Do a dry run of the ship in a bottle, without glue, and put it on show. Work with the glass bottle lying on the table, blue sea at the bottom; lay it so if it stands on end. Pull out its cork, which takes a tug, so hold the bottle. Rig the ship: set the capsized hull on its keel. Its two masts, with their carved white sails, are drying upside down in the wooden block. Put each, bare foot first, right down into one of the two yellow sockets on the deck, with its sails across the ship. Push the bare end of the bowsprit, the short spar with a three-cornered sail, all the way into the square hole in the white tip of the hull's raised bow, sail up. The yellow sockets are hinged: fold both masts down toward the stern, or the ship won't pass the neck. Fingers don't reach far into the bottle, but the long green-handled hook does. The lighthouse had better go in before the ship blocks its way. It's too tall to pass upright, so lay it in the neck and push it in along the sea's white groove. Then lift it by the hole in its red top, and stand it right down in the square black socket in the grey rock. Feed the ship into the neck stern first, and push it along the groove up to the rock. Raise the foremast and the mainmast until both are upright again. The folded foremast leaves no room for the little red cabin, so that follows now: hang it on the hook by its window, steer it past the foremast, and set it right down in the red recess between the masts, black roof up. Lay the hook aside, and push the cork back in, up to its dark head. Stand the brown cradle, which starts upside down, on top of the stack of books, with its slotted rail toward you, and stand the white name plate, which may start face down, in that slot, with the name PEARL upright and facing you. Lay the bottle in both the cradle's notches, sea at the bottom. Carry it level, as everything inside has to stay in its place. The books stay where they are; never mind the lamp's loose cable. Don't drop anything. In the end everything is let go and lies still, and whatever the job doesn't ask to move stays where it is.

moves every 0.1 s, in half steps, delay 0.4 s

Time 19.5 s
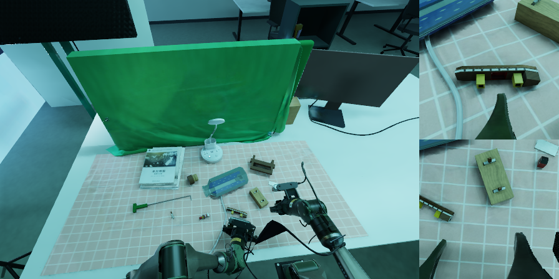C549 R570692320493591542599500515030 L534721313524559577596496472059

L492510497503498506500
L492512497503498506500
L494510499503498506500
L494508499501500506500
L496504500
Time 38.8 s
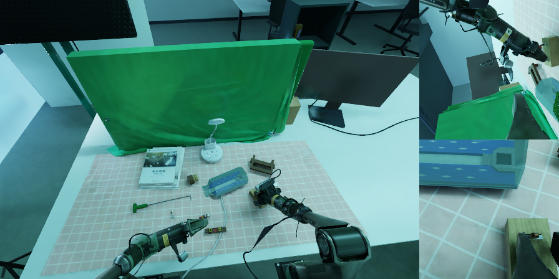C549 R557718346468570564589500546024 L494678301593507537488599512030

R493494505
R496496504
R500498502500500500495
R502500500500500500495
hold
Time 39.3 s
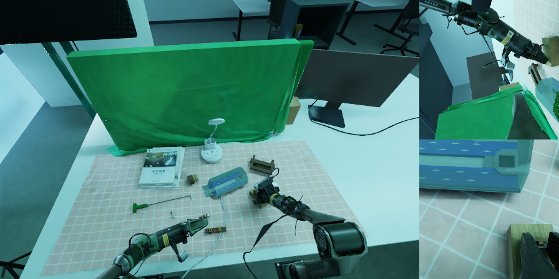C549 R556718348466570563589500547018 L494678301593507537488599512030

hold
hold
hold
R500500500500500500495
R500500500500500500495
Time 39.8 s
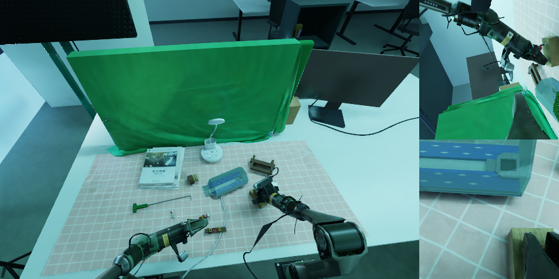C549 R555718348466569563588500547014 L494678301593507537488599512030

R500500500500500500495
R500500500500500500495
R500500500500500500495
R500500500500500500495
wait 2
R500500500500500500506
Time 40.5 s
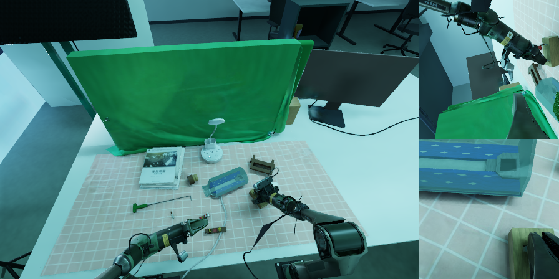C549 R555718348466569563588500547005 L494678301593507537488599512030

hold
R500476500504502500500
R500452500510504499500
R504434502512514503500
R508430505511520507500
R511444507505530514500
R513460509500536520500
R513472507496538524500
R514476505493540528500
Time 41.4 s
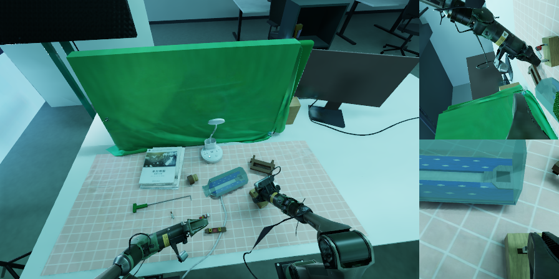C549 R555712348468567568590499543005 L494678301593507537488599512030

R512478501491540529500
R510482499491540529500
R507484495489540529500
R505486492489540531500
R503488490489538531500
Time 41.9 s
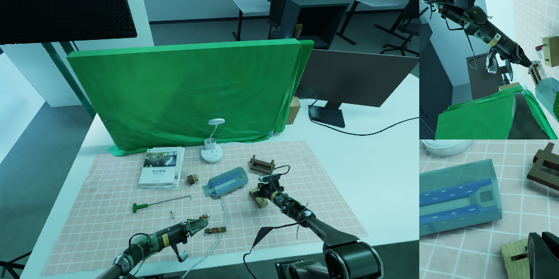C549 R557705349477564573597512521005 L494678301593507537488599512030

R499490488489536531500
R495490484487534533500
R494492481485534533500
R490492479483534535500
R486494477483532535500
